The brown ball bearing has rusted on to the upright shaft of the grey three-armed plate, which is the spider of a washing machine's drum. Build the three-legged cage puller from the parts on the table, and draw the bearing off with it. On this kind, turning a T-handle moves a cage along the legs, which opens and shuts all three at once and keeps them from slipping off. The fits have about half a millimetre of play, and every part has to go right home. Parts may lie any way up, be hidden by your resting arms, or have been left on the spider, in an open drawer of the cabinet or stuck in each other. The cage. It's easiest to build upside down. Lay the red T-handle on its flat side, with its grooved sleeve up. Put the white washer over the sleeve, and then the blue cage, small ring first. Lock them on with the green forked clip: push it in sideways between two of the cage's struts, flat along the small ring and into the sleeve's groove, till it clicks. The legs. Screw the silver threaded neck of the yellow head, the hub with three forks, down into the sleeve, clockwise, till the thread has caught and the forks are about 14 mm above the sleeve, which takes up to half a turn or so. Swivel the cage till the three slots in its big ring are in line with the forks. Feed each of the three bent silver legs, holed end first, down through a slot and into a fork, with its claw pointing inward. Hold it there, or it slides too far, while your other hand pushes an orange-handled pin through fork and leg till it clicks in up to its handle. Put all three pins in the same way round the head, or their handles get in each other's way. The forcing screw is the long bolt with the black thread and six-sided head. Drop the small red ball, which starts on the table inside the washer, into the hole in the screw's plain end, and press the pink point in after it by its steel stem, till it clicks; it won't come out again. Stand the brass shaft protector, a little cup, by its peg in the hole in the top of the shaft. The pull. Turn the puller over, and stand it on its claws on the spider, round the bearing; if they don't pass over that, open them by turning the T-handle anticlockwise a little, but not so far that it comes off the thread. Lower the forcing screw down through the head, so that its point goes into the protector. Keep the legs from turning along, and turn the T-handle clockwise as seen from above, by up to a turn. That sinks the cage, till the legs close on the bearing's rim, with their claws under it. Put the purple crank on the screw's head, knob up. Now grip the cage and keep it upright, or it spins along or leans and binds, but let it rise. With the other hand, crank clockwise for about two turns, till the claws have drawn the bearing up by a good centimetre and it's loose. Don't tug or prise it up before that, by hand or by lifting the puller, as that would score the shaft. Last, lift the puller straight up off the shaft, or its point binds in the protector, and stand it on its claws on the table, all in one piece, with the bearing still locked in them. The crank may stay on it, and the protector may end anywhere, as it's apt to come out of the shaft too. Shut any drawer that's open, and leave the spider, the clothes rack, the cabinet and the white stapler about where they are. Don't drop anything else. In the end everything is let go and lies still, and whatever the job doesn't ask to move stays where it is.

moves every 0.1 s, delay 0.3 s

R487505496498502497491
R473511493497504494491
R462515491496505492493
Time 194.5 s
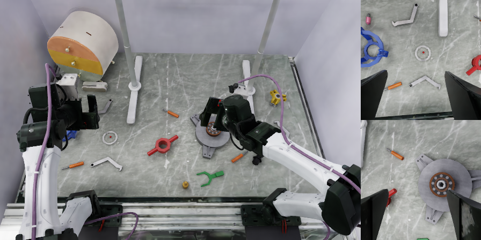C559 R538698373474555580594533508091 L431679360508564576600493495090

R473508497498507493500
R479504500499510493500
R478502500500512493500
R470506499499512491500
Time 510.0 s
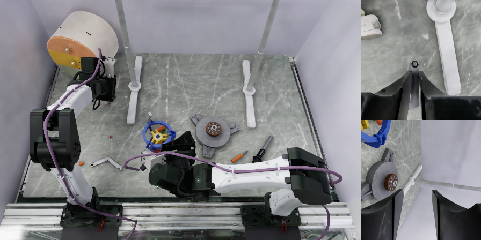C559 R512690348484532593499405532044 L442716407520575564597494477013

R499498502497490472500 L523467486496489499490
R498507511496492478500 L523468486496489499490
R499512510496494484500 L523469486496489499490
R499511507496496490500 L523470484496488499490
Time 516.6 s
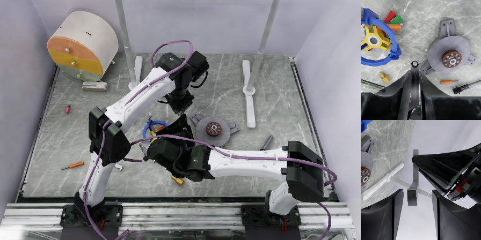C559 R511686360488540591466412533044 L507693374493595532583488555013

R495506502
R497503500
hold
hold
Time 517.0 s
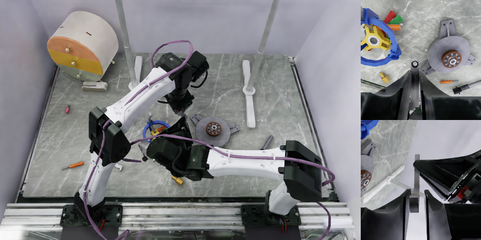C559 R510688361486541590465413534021 L507693374493595532583488555013

R500498500500500500479
R500498500500500500479
R500498500500500500488
R500500500500500500491
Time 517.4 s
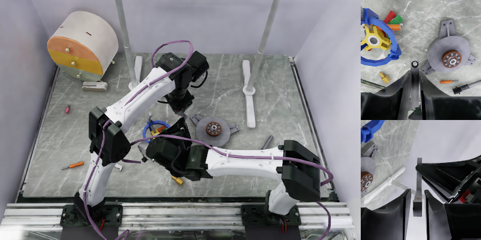C559 R509689361486542590464413535017 L507693374493595532583488555013

R500500500500500500491
R500500500500500500491
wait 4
L501500500500500499514
L500500500500500499514
L501500500500500499513
hold
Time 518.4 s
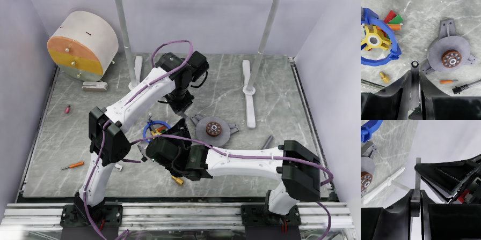C559 R509689361486541590465413534009 L507693374493595532583488555013

L501504500
L501505500
L500505500
L500505500
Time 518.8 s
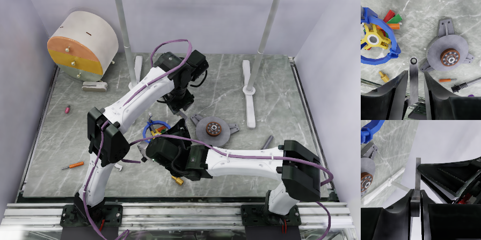C559 R509689361485542590464413534009 L507691374494594532583486555025

L499505500
L500499498
L500494496
L500488495
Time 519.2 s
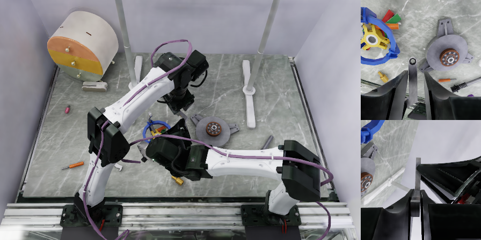C559 R509689361485542590464413534009 L508692374494594532583486555025

L500483493
L499490493
L499501493496500504500
L499511493495501506500
